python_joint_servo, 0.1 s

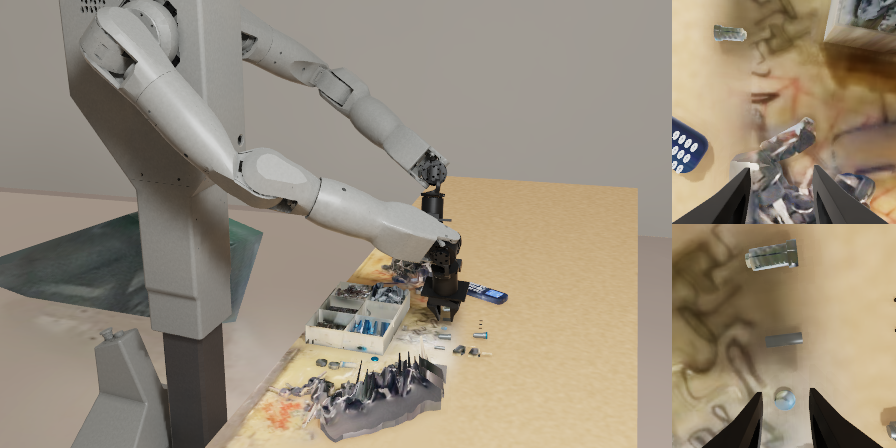R joints -47 -2 59 31 20 -14 60, 677 52 31, -2 30 -95, 100 5 -1, 29. L joints 45 50 -71 -81 12 30 51, 583 239 109, 7 -32 -95, -98 -22 0, 38. Torso joints -87. Base. Camera 1058 -1594 874, -35 87 -34, 93 37 0
right.servo_j([-0.829, -0.031, 1.029, 0.543, 0.349, -0.240, 1.051])
right.gripper.move(0.029)
left.servo_j([0.778, 0.874, -1.244, -1.416, 0.206, 0.516, 0.885])
left.gripper.move(0.038)
torso.move(-0.087)
base.move(0.000, 0.000, 0.000)

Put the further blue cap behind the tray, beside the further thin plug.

right.servo_j([-0.823, -0.095, 1.028, 0.703, 0.350, -0.330, 1.114])
left.gripper.move(0.039)
base.move(0.000, 0.000, -0.001)
